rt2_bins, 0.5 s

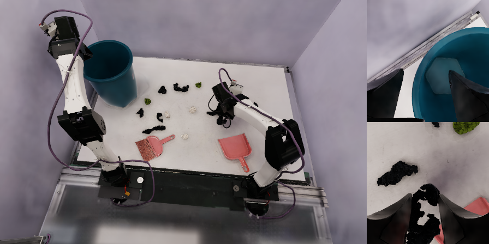R 353 -162 87, 54 -22 -81, -35 -94 2, 36. L 412 514 320, 49 62 -62, 82 -57 8, 66. Camera -161 19 947, 46 3 -89, 8 -100 1

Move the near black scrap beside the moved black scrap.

0 126 139 109 128 129 131 151 128 128 128 128 128 128 54
